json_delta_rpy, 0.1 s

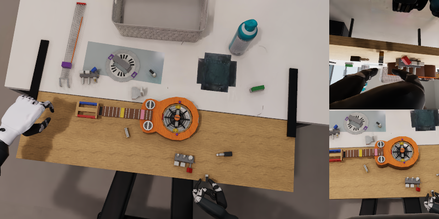R 279 -177 38, 86 11 -50, -17 98 -7, 25, tips -16 95 167, -16 144 177, -33 104 137, -39 104 115, -53 104 115. L 405 331 175, 5 -52 -85, 91 -33 25, 21, tips 42 109 147, 41 159 145, 50 116 106, 63 116 91, 86 113 82. Camera 297 -33 1038, 20 3 -98, 14 -99 0

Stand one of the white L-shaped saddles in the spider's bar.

{"right": {"position": {"x": -0.7, "y": -2.6, "z": -1.2}, "rotation": {"roll": 0.0, "pitch": -0.2, "yaw": -0.1}, "grip": 0.36}, "left": {"grip": 0.37}}
